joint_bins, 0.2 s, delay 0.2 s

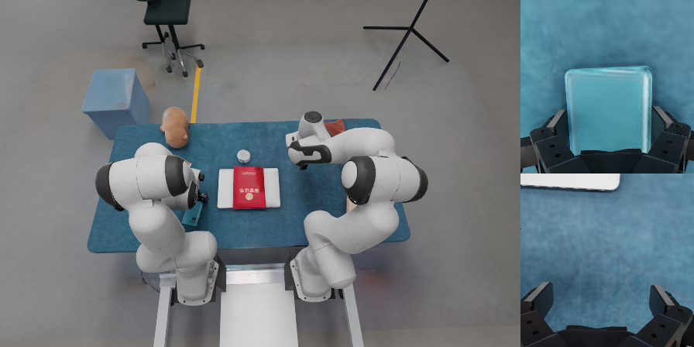R joints -74 17 74 -143 -27 144 -115, 466 -231 114, 0 1 -100, 100 3 0, 85. L joints 9 6 -2 -170 4 177 -30, 306 280 13, 0 0 -100, -21 -98 0, 71. Camera -189 -10 1253, 46 -2 -89, -3 -100 1

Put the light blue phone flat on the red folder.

128 128 128 128 128 128 128 255 128 102 124 124 116 106 137 92
